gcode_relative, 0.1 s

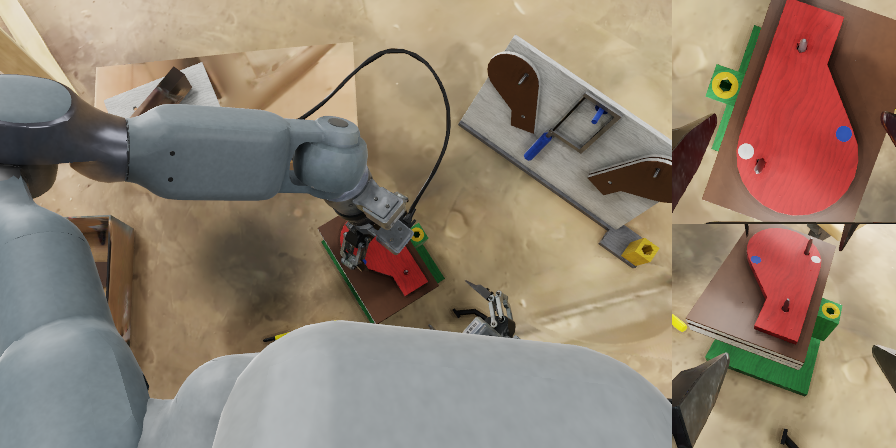R 186 -134 216, 55 51 -66, 81 -53 26, 92. L 273 -26 187, -21 -34 -92, -84 54 -1, 100. Camera 103 41 1190, 20 2 -98, 11 -99 0

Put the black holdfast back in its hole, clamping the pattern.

T1 G91 G1 X-0.4 Y-8.7 Z-10.3 A0.0 B6.1 C-6.7 S78.9
T2 G91 G1 X0.2 Y-0.2 Z1.3 A0.0 B0.0 C0.0 S100.5
